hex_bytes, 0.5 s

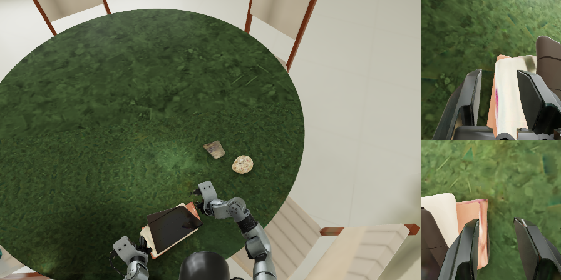R -30 1042 306, -44 81 38, 87 29 40, 29. L -247 1017 163, -23 67 71, 78 -31 54, 32. Camera 1096, 1 87 49, 100 -1 0

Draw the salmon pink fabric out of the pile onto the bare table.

807801801804809806A4F7F880580A8067F37DE9EF
